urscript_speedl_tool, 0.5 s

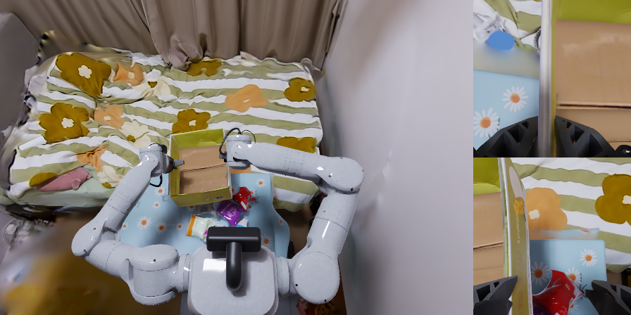R 10 972 556, 2 91 42, 100 0 -4, 60. L -286 1089 589, 6 91 41, 99 -11 9, 8. Camera 1311, 0 86 50, 100 0 0

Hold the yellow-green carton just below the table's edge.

speedl(in_tool([0.000, 0.000, 0.000, 0.00, 0.00, 0.00]), a=5) # right
rq_move(62) # right
speedl(in_tool([0.030, 0.091, -0.041, 0.09, 0.01, 0.25]), a=5) # left
rq_move(255) # left
